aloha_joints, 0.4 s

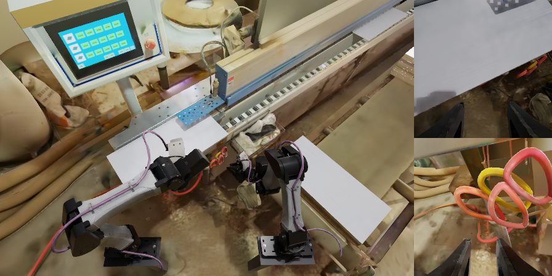R joints 12 132 33 68 -40 -3, 362 -110 99, 51 77 -39, 73 -63 -28, 21. L joints -57 79 76 -63 -38 -61, 253 106 372, 69 8 -72, 19 -98 7, 36. Camera -137 14 1123, 55 -1 -84, -1 -100 0
[-0.991, 1.387, 1.326, -1.100, -0.668, -1.068, 0.40, 0.216, 2.302, 0.582, 1.191, -0.694, -0.051, 0.23]

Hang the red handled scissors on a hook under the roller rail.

[-0.991, 1.387, 1.326, -1.100, -0.668, -1.068, 0.40, 0.265, 1.731, 0.419, 0.679, -0.455, 0.000, 0.24]
